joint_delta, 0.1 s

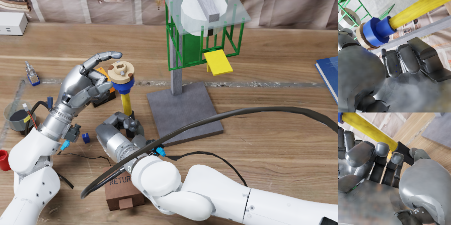R joints -16 -21 -80 -96 -134 17 31, 563 145 99, 96 -17 -21, -18 -98 -4, 19, tips -45 -145 237, -46 -176 237, -11 -127 172, 11 -127 167, 23 -134 139. L joints 34 14 13 -41 -48 -47 -56, 567 160 264, -9 -96 26, 100 -10 0, 71, tips -83 125 220, -83 211 220, -32 148 128, -13 150 125, 2 166 111. Camera -5 -6 892, 60 6 -80, 7 -100 -2

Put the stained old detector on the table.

R500500500500500500500481t500501500i500500500m500500500r500500500 L513501507474511506521503t500500500i500499500m500500500
